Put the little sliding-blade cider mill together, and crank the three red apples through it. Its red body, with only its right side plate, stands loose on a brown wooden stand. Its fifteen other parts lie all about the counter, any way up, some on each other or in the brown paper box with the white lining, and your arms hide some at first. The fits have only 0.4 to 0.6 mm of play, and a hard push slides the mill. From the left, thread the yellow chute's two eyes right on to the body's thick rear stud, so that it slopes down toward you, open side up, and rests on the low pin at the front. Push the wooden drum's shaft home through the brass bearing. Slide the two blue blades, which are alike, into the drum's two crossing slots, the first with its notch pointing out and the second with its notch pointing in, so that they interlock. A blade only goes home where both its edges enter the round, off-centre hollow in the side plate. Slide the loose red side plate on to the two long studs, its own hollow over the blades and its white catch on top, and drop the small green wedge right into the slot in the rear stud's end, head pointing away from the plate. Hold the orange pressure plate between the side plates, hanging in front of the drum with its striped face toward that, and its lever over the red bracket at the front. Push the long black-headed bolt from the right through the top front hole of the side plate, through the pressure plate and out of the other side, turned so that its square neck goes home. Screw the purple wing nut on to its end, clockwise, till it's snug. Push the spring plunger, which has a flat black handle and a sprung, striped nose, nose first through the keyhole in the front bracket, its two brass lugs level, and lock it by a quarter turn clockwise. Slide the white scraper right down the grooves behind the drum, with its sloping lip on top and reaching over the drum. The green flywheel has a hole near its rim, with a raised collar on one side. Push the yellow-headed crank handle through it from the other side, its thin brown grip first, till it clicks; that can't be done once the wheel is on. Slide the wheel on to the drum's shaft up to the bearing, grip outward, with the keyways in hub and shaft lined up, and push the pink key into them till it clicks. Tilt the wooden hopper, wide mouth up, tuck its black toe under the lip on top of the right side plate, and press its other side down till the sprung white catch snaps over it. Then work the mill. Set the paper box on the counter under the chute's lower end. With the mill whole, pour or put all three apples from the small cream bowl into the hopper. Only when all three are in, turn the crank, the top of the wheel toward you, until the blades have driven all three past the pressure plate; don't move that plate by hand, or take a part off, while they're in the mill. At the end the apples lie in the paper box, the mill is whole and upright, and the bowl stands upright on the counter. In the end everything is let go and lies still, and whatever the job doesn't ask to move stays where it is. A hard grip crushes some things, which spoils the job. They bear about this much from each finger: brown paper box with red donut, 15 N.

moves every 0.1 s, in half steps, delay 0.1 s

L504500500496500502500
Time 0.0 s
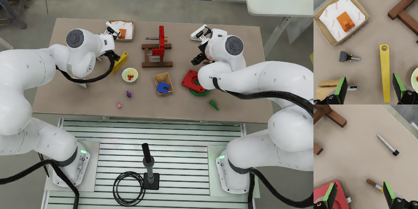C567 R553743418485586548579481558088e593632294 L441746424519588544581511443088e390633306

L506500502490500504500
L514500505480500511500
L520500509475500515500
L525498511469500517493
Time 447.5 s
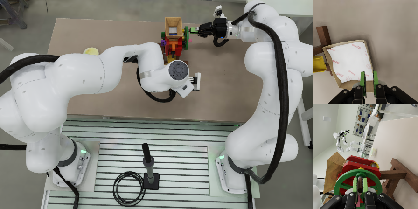C567 R541730446400500499500596526012e598656353 L515752381500594534500534406018e418638317

R501462472
R502470464
R500476458
R502486454
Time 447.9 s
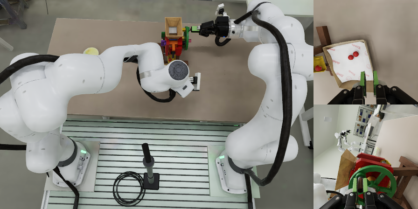C567 R541722440400499500499597526012e598650346 L515752381500594534500534406018e418638317

R502494452
R502506454
R500512454
R500522458
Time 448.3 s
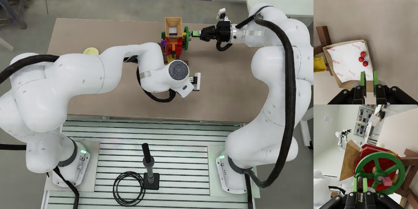C567 R541722431400499500499597526012e597646342 L515752381500594534500534406018e418638317

R500530462
R501536472
R501540478
R500542490
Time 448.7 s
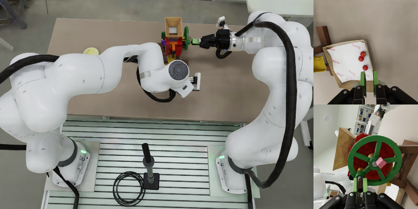C567 R541728425400499500499597526012e598646341 L515752381500594534500534406018e418638317

R500544496
R500542508
R499540516
R499534524
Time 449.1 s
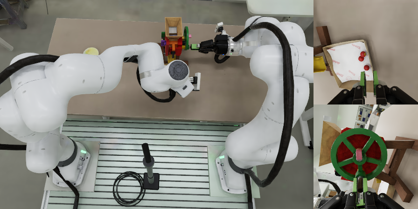C567 R541738426400500499499597526012e598650346 L515752381500594534500534406018e418638317

R499528526
R499518520
R499510520
R499506518
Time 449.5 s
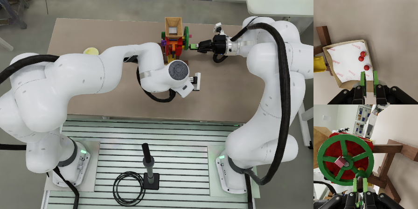C567 R541742429400500499499597526012e598654351 L515752381500594534500534406018e418638317

R499506520
R499504518
R499504516
R499502512
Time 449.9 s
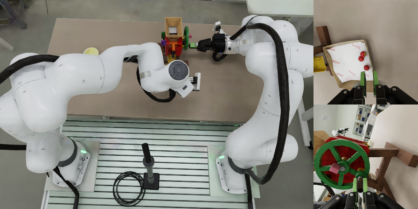C567 R541743433400500499500597526012e598656353 L515752381500594534500534406018e418638317

R499500512
R501500514
R501500512
R500500508
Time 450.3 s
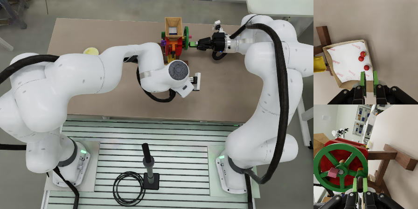C567 R541744435400500499500597526012e598657354 L515752381500594534500534406018e418638317

hold
hold
hold
hold
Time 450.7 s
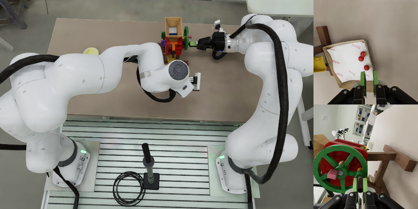C567 R541744435400500499500597526012e598657354 L515752381500594534500534406018e418638317

hold
hold
hold
R500500500500500500523 L496492500
R500500500500500500523 L494482500
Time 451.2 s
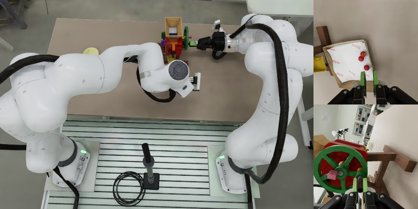C567 R541744435400500499500597526012e598657354 L515752381500594534500534406018e417638317

R500500500500500500522 L484462501
R500500498500500500512 L476450501
L456452502500500502511
L440462505500500502511
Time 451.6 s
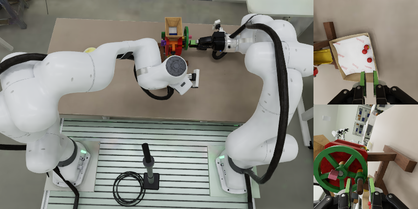C567 R541744435400500499500597526034e598657354 L510743381499594534501534406020e410636316

L454482504500500500509
R506500500 L454484504500502498513
R514500499 L448482504500502500512
R518500499 L446480505500500500511
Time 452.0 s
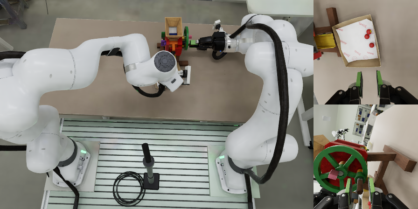C567 R542744436400500500500597526034e599657354 L500739382500594534500534406041e398634315

R532498499 L442476505500500500513
R540496498 L446482503500500500512
R542496498 L448484502500500500510
R536490498500498500516 L460484504500502500507
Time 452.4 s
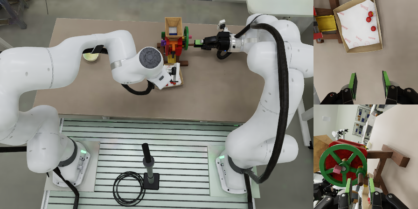C567 R550743435400500500500597526034e601657354 L488734383500594534501534406054e388633314

R528486499500498500516 L472492501500502502507
R526484499500498500513 L480496503500500502505
R524486497 L482494503
R514492497 L488494503
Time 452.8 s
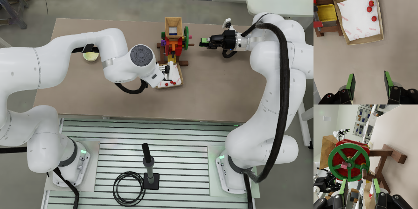C567 R555740436400499500499596526050e603657354 L484733383499594534501534406060e382633313

R510492498500498498510 L494498500
R510490498500498498510
R514488497500500500507
R512488497
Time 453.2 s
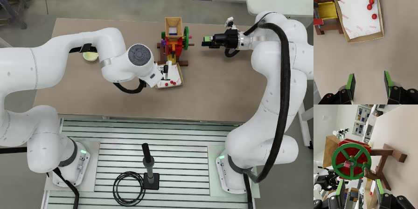C567 R557738436400500499500596527060e603656353 L483732383499594534501534406060e380633312

R512492497
R506494498
R504496498
hold
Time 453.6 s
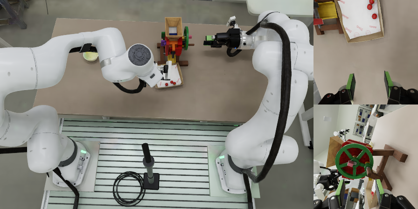C567 R559737436400500500500596527060e604656353 L483732383499594534500534406060e381633312

hold
hold
hold
hold
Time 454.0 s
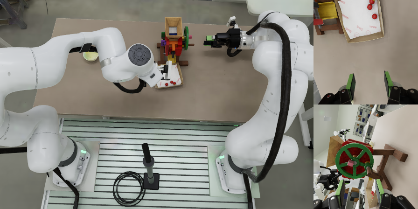C567 R559737435400500500499596526060e604656353 L483732383499594534500534406060e381633312

hold
hold
hold
hold
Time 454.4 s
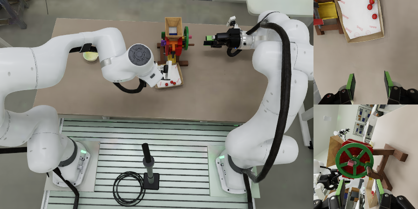C567 R559737435400500499500596526060e604656353 L483732383499594534500534406060e381633312

hold
hold
hold
hold
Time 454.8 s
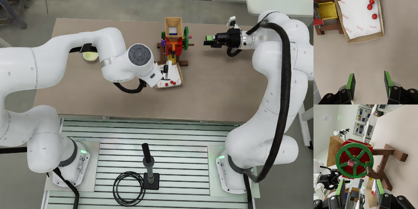C567 R559737435400500499500596526060e604656353 L483732383499594534500534406060e381633312

done
